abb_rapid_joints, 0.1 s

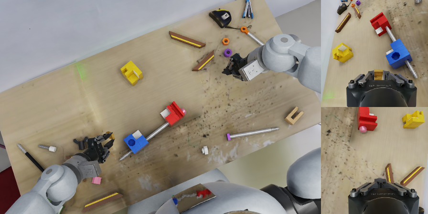R joints -43 13 -22 109 -6 -10 -47, 391 -318 139, 28 27 -92, 93 16 33, 0. L joints 39 -18 47 -114 -2 9 15, 350 136 103, 34 -57 -75, -88 9 -47, 22. Camera 145 41 1239, 20 -9 -98, -42 -91 0
T_ROB_R: MoveAbsJ [-43.2,13.1,-21.5,108.8,-5.8,-10.1,-46.7], vmax, fine, tool0;
T_ROB_R: g_MoveTo 0.0;
T_ROB_L: MoveAbsJ [39.2,-17.9,46.6,-113.8,-1.8,9.2,15.4], vmax, fine, tool0;
T_ROB_L: g_MoveTo 22.0;

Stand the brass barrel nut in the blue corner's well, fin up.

T_ROB_L: MoveAbsJ [41.1,-17.8,46.1,-111.4,-9.3,4.2,13.9], vmax, fine, tool0;
T_ROB_L: g_MoveTo 0.0;
